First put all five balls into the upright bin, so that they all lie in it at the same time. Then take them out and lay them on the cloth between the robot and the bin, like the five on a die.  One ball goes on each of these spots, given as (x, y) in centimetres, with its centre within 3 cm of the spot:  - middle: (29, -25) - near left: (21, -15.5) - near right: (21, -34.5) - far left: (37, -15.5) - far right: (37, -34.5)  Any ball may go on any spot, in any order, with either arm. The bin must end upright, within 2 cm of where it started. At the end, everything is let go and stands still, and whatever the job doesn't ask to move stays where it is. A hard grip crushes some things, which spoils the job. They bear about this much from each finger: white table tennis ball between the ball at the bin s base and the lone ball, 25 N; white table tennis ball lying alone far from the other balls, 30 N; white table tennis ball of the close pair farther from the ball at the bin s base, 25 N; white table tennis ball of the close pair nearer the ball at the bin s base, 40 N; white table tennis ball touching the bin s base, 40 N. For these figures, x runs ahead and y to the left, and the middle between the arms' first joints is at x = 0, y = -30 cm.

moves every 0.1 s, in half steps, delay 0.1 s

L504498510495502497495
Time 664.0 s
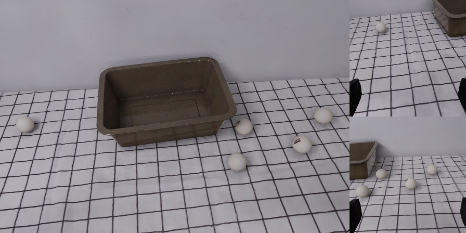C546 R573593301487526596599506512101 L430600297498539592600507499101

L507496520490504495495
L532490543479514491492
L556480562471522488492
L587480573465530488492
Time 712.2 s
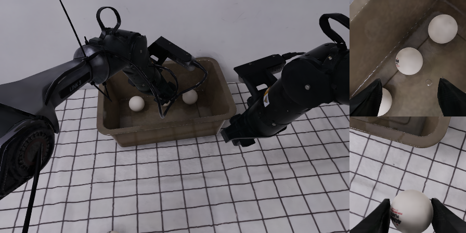C546 R529605343481592533590502544039 L486617389518586547577518438057

hold
hold
L506514510
L510528521
L513544531
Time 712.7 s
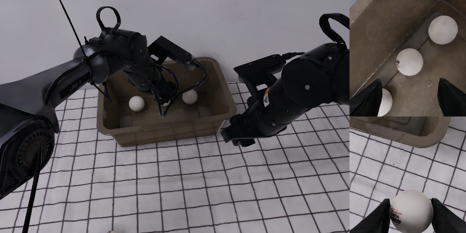C546 R529605343481592533590502544039 L486617389518586548577518438057

L515558532
L512558529
L511554522
R487518498500496500500 L507544515
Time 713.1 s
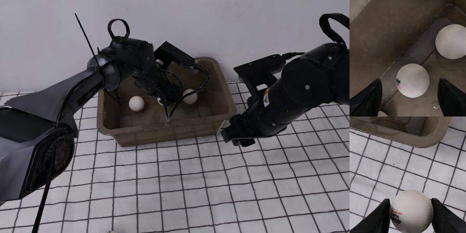C546 R529605343481592533590502544039 L488624395518585549577519439057

R476536497500492500500 L506534510
R455564491500484500500 L504524502
R439588487499476498500 L503516497
R434596488499476498500 L502512496
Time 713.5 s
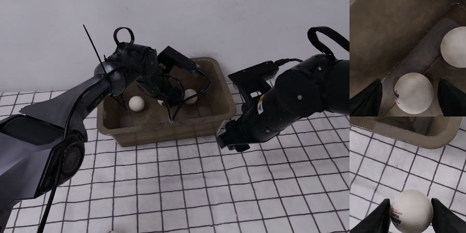C546 R526611343479592533588502548039 L489628398518585549577519439057

R440594491499478498500 L502512496
R454580502499486498500 L500512494496500501495
R465572509500492500500 L502514493496500501495
R476556512 L500512494496500501492
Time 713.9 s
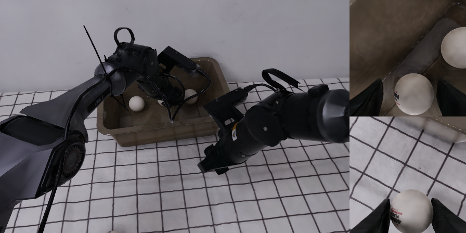C546 R518625343477593530582502557039 L489628398518586548577518438054

R481540514 L502506496497500500492
R485522510 L502502496497500500492
R485510507 L502498499500500500492
R487502506 L498482491500500500492
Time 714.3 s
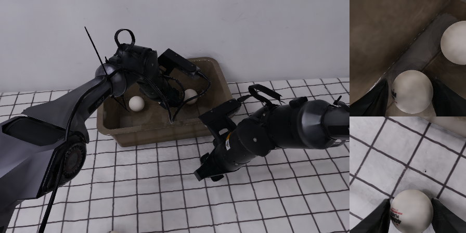C546 R517632344477593529582502557039 L489630397518587547577518438043

R488502505 L494466481500500500492
R488502505500498500514 L486442462499496498492
R490504504 L480416449499494496495
R491502502500498500512 L467402434501488492495
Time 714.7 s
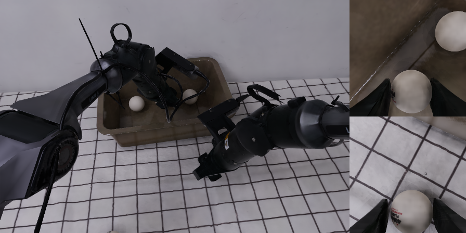C546 R516632344476593530582502558048 L487625392517588544577517438039

R496502498500498500505 L453398424502484490506
R500482494500498500509 L438408416502478490500
R505462493500500500508 L428418411501476489500
R508428491501500502500 L422434406499474490500
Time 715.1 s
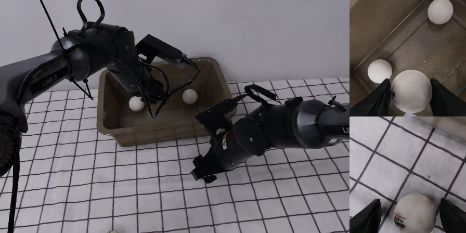C546 R515631344476592530581502558060 L479610378516588544582514444039

R508402488501502504500 L416444403501474492500
R496376501504502507495 L414462397501472492500
R485366513506500510495 L413476396501472492500
R463380543508500512495 L419500406502474490500
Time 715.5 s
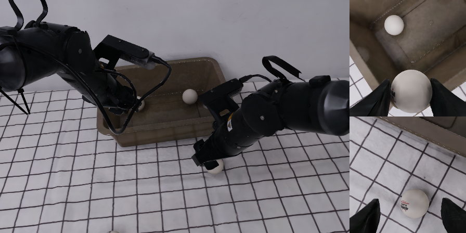C546 R514616344473591532581504558060 L466601361512589545589510456039

R443398565506500513500 L427516415503474492500
R427436584507500515500 L446524441502480493500
R421474592505500515500 L465526459502484493500
R419510596506500516500 L480514483505490496500
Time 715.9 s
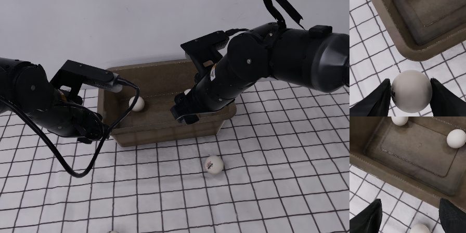C546 R503599357465586538581507559057 L454603347509589545594507467039

R418528598506500519500 L490504495505494496500
R419544596510502523500 L497498503505496496500
R422554596514502528500 L497496503505498496500
R434562583518502530500 L498496501
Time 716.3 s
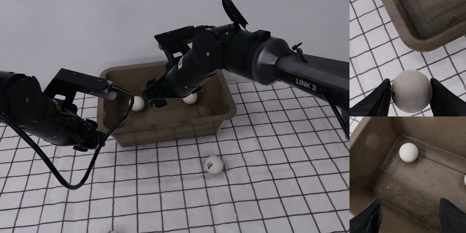C546 R488606372456580540579514560057 L453605345509589545595507469039

R450566570519502531500 L498496501
R474556549515502527500
R489544533514502522500
R501522520509504513500
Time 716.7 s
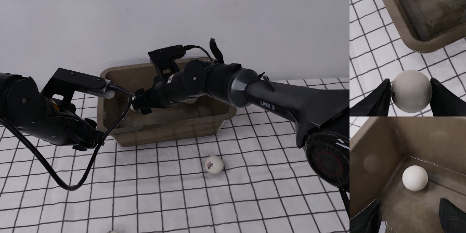C546 R478618381443569546576522561057 L453605345510588547595506470039

R508508512505504506500
R509502508
R510500505
R511500504
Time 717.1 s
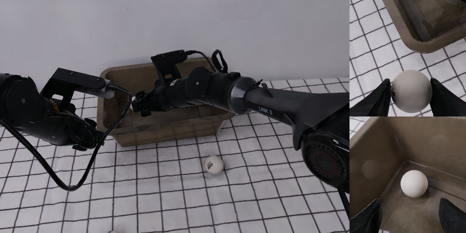C546 R478620383441564548575523561057 L453605345510588547595505470039

R511502504
R510500505
R507498505
R504496502
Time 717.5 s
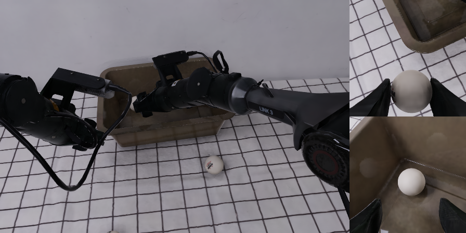C546 R479620383441565548576523561057 L453604345510588547595505470039

R501496502
hold
R500494500
R500496500
R500496500
hold
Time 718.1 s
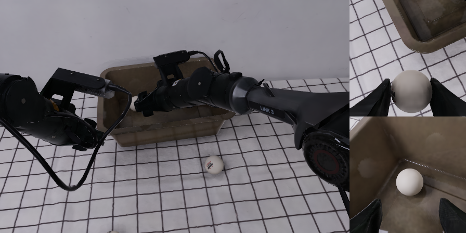C546 R479620383441565549576523561057 L453604345510588547595505470039

hold
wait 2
R486502512
R473504524
R462516533
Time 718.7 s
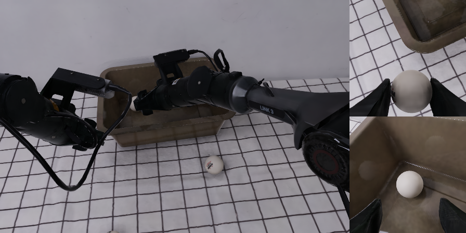C546 R478619385441564550576523561057 L453604345510588547595505470039

R457534532499496498500
R461552523496496498500
R466560513495496497500
R474554504495496497500
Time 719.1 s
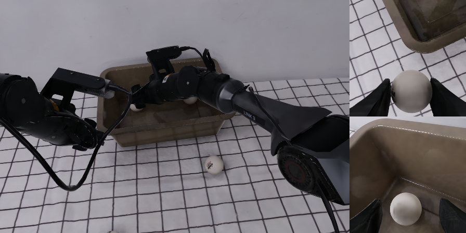C546 R474623392441563551576523560057 L453604345510588547595505470039

R479546500497496497500
R483528496
R488516495
R489508494
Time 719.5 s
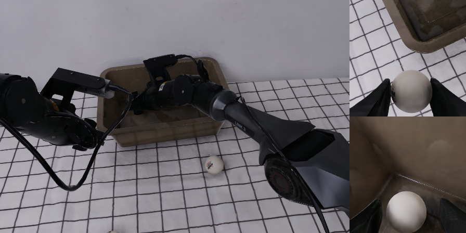C546 R472629393441564549576524561057 L453604345510588547595505470039

R491506492
R491510492497498497495
R491512492497498497495
R492510491499498498492
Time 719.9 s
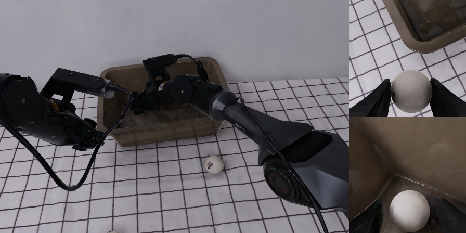C546 R471629393441564549576523561054 L453604345510588547595505470039

R495504494499498498492
R497504497500498500492
R499500498500500500492
R505484493500500500492
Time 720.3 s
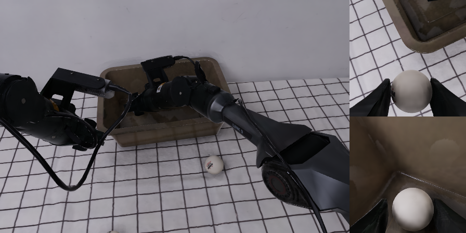C546 R471630393441565549576523561043 L453604345510588547595505470039

R511470488500500500492
R523442478497500497492
R530416474499502496495
R547400459498504494495
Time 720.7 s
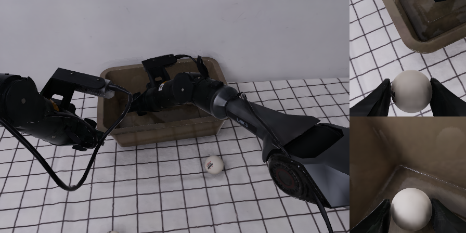C546 R473626389442567547576523561039 L453604345510588547595505470039

R562398446494504490506
R577414430491504487500
R585428421490502485500
R591446413490502485500
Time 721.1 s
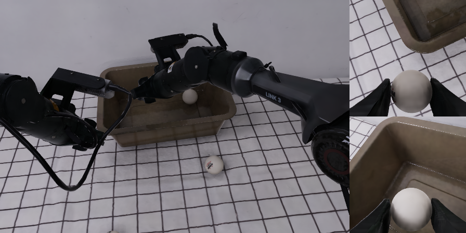C546 R481609380446571545577521560039 L453604345510588547595505470039

R597456411488504484500
R600466408488504484500 L511518498
R603472405488506484500 L524534495500504500500
R602482404488506486500 L544562486499510498500
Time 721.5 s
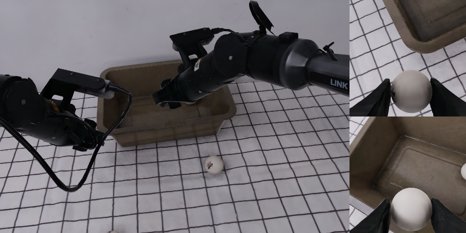C546 R496601364453578541579517558039 L453605345510587547595505470039

R603488403488506486500 L562584480496516498500
R602496401488506486500 L564592482496514498500
R604502400488504484500 L560590487496512498500
R604510400488506484500 L544578505497506497500
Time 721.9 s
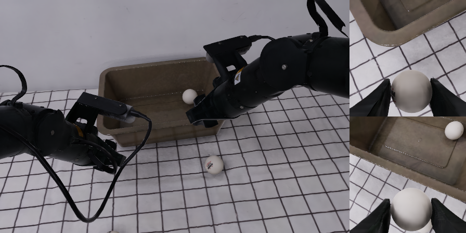C546 R512597348460584537582514556039 L462617342514588545593504463039

R604518400487506485500 L530568516
R593526409488506486500 L519552518
R584532420488506486500 L514540517
R564532439491506489500 L512522514
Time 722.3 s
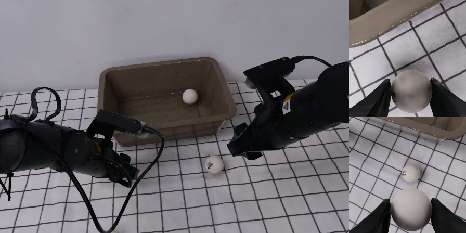C546 R527599332467589533584511553039 L465628343515589544593503463039

R549530455493506492500 L511510509
R529520475496504495500 L511504506
R516512488 L510504505
R510504499 L508506503500502500514
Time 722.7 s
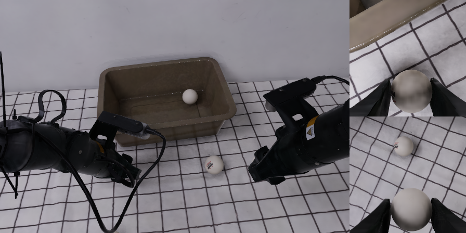C546 R534603324472591530585509552039 L466630344515588544593503463039

R508502501 L508506503
R507502499 L507504502500502500512
R506502500 L506500500500502500505
R506504500 L501484492500502500510
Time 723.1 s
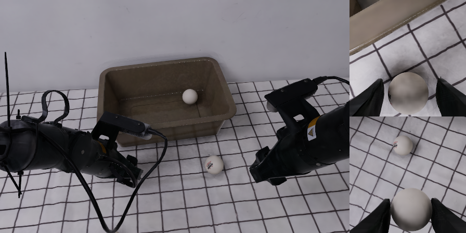C546 R534603324472591530585509551039 L466630345516588544592503462054

R504502502 L496468483500500500508
L489438469502498499500
L485420455502498499500
L494400463502498496495
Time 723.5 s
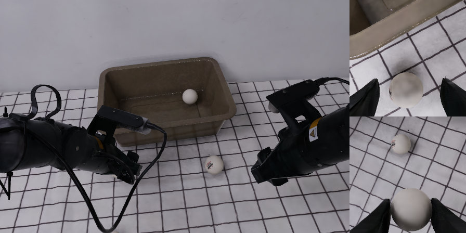C546 R535603324472591531586509551039 L467623344517587546593502462063

L506384476503498495495
L529390515503500495500
L549398550506500495500
L561428580506500495500
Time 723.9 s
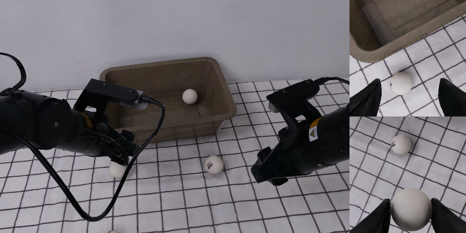C546 R535603324472591531586509551039 L470605344521584550593500462059

L567456593503500495500
L568486600503500495500
L568502603503500495500
L566518604503498495500
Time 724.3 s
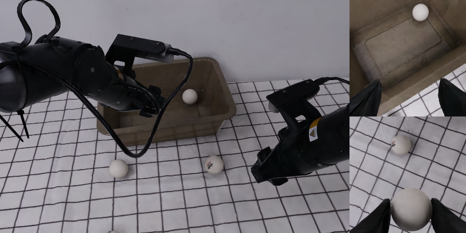C546 R535603324472591531586509551039 L483596361525580554592498461059

L566528604503498495500
L562546600505496493500
L558560595505496493500
L544574576505496493500
